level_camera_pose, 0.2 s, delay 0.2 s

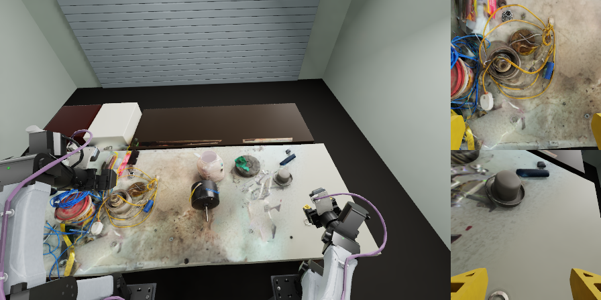R 337 706 351, -1 52 86, 91 -35 22, 58. L -419 531 346, -3 88 47, 100 1 4, 93. Camera 847, -1 75 67, 100 1 0
R584676338499552586591465522058 L395633337497588547600501504093

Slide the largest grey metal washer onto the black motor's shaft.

R584698334489560580594479529048
